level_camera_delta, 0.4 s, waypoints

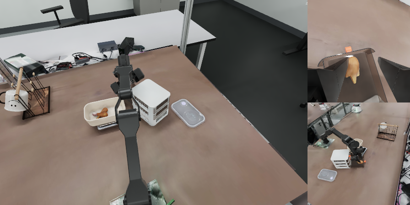R -146 660 740, -6 80 60, 83 -29 47, 60. Camera 736, 0 74 67, 100 0 0

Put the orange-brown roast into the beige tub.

R494499492495502509499
